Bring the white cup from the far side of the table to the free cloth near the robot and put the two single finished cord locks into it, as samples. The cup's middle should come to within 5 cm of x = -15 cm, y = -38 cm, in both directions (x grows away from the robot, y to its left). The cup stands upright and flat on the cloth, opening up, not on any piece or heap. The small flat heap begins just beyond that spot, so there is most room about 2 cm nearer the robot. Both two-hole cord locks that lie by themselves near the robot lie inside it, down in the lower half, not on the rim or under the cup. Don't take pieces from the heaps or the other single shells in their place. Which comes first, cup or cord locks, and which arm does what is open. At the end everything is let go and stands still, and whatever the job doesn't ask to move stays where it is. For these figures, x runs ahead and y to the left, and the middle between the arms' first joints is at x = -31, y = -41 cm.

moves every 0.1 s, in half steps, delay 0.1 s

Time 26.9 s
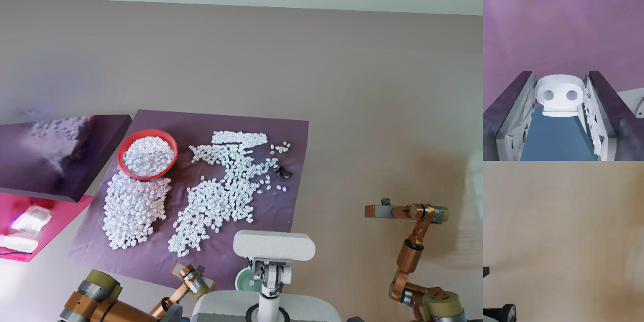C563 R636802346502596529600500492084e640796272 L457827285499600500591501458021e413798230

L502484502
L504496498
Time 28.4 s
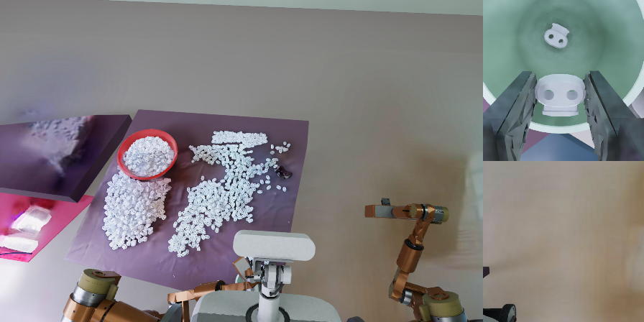C563 R636802346502596529600500492084e640796272 L508817283500600501557500418021e444796265

hold
L502534498e483506489
L500598496e450518471
L492608495e444518468
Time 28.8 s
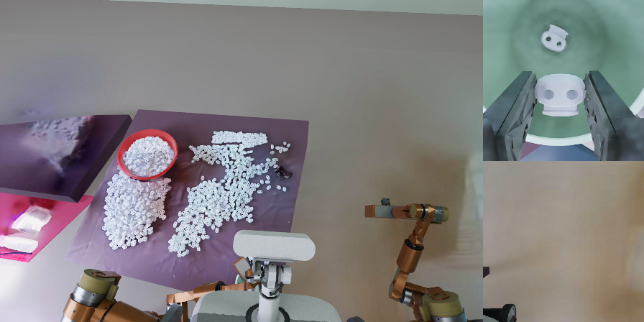C563 R636802346502596529600500492084e640796272 L508823283500600500557500418021e441797263

L490554497e471508484
L494510498
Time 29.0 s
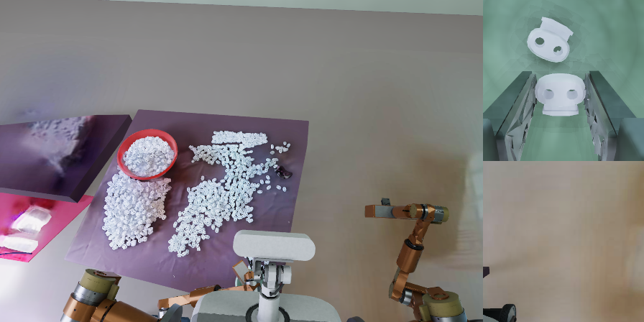C563 R636802346502596529600500492084e640796272 L507833282499600500558501418021e436799260

hold
hold
